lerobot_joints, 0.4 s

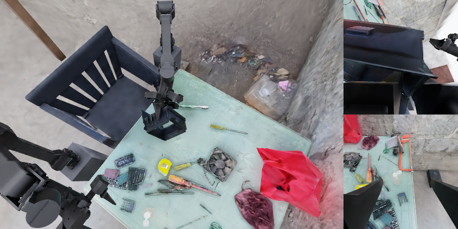R joints 1 70 75 -44 0 -1, 355 -427 280, 77 0 -64, 1 -100 1, 86. L joints -54 106 67 24 13 -57, 286 -42 193, 36 -90 -25, -39 -38 84, 7. Camera 473 -223 862, -21 31 -93, 83 56 0
{"right_j1.pos": 0.7, "right_j2.pos": 70.3, "right_j3.pos": 74.6, "right_j4.pos": -43.8, "right_j5.pos": 0.3, "right_j6.pos": -0.5, "right_grip.pos": 100, "left_j1.pos": -54.3, "left_j2.pos": 106.3, "left_j3.pos": 67.1, "left_j4.pos": 24.5, "left_j5.pos": 13.3, "left_j6.pos": -56.7, "left_grip.pos": 8}

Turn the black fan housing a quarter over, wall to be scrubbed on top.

{"right_j1.pos": 0.7, "right_j2.pos": 70.3, "right_j3.pos": 74.6, "right_j4.pos": -43.8, "right_j5.pos": 0.3, "right_j6.pos": -0.5, "right_grip.pos": 100, "left_j1.pos": -55.8, "left_j2.pos": 106.2, "left_j3.pos": 61.7, "left_j4.pos": 33.0, "left_j5.pos": 5.7, "left_j6.pos": -74.5, "left_grip.pos": 0}
